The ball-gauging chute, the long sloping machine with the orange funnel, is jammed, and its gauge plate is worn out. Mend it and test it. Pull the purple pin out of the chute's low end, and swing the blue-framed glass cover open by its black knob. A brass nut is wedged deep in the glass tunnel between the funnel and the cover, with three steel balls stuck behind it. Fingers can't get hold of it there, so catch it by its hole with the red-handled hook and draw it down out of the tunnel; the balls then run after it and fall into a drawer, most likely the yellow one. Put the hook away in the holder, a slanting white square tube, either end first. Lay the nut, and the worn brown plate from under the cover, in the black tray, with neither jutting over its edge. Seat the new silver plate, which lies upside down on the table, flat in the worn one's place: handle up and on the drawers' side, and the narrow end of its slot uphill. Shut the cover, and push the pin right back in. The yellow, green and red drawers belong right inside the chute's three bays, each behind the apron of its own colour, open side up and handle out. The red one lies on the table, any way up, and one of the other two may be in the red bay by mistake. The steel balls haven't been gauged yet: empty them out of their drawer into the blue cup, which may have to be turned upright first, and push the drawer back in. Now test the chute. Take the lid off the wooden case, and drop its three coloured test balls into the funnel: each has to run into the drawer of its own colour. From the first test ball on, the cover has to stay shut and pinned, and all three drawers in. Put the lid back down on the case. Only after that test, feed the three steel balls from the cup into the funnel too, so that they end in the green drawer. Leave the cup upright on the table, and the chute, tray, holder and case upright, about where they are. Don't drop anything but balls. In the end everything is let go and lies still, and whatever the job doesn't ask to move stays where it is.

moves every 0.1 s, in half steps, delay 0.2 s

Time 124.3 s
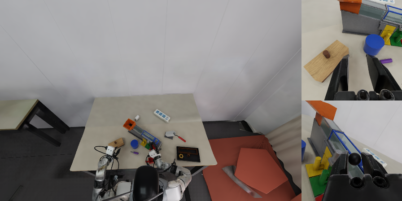C550 R496746351465491593586459528020e552739288 L433743337528553580594503465027e418733258

R495516491493498498500
R497516492493498498514
R495516491494498499514
R497512492496498501510
R498502497
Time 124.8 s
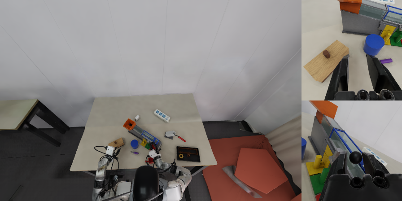C550 R495748350463494593585458531032e552739288 L433743337528553580594503465027e418733258

hold
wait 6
R506500482
R513500465
R513484459494490499500
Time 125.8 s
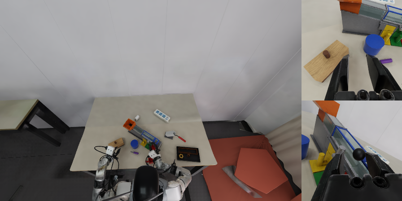C550 R496749349464494593586459531034e554739287 L433743337528553580594503465027e418733258

R510464467493484498500
R502452480483474495500
R493446491479468496500
R489454496475466494500
